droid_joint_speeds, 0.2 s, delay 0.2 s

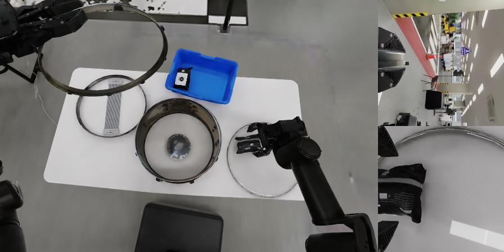R joints -53 -36 55 -64 -160 -1 -79, 521 -240 31, -7 20 -98, -94 -34 0, 95. L joints -53 49 -1 -87 45 43 -61, 598 303 558, 59 -81 -2, -81 -59 -3, 24. Camera 304 7 861, 28 5 -96, 19 -98 0

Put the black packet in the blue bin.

[0.00, 0.03, 0.02, 0.08, 0.01, 0.04, 0.05, 0.19, 0.00, 0.00, 0.00, 0.00, 0.00, 0.00, 0.00, 1.00]
